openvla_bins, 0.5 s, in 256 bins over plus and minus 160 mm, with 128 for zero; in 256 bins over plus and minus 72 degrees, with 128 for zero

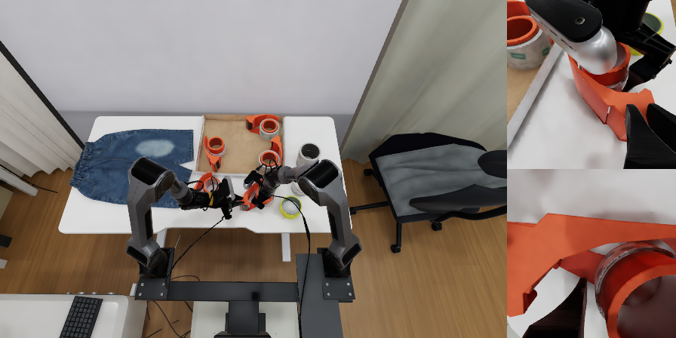R 45 114 1115, -13 40 91, 58 -71 40, 95. L -52 125 1040, 79 10 61, 24 86 -46, 12. Camera 1061, 1 -48 -88

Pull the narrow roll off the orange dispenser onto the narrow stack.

129 125 123 128 128 128 158 128 128 128 128 128 128 31
